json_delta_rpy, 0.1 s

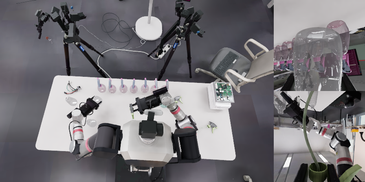R 199 95 400, -32 90 -29, -94 -34 -2, 28. L 315 420 154, 75 -41 -52, 54 83 11, 65. Camera -6 52 1386, 32 2 -95, 5 -100 0

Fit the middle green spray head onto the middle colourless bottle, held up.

{"right": {"grip": 0.00}, "left": {"position": {"x": -6.2, "y": -58.5, "z": -2.1}, "rotation": {"roll": -1.1, "pitch": 1.0, "yaw": -10.1}, "grip": 0.28}}
